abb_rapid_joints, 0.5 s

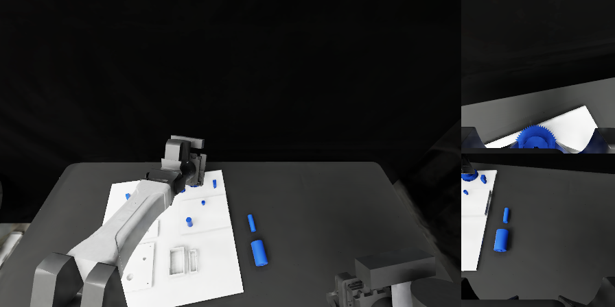R joints 12 57 53 -43 2 2, 254 -201 164, 68 11 -72, 15 -99 0, 49. L joints -11 141 118 -18 0 0, 616 125 33, 73 -15 -66, -20 -98 1, 48. Camera 217 17 621, 65 -3 -76, -2 -100 2
T_ROB_R: MoveAbsJ [11.5,56.6,53.4,-43.3,1.8,2.4], vmax, fine, tool0;
T_ROB_R: g_MoveTo 49.4;
T_ROB_L: MoveAbsJ [-11.4,141.4,118.1,-18.2,0.4,-0.1], vmax, fine, tool0;
T_ROB_L: g_MoveTo 47.8;

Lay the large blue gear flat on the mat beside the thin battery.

T_ROB_R: g_MoveTo 49.1;
T_ROB_L: MoveAbsJ [-11.4,141.4,117.8,-18.2,0.4,0.0], vmax, fine, tool0;
T_ROB_L: g_MoveTo 6.5;
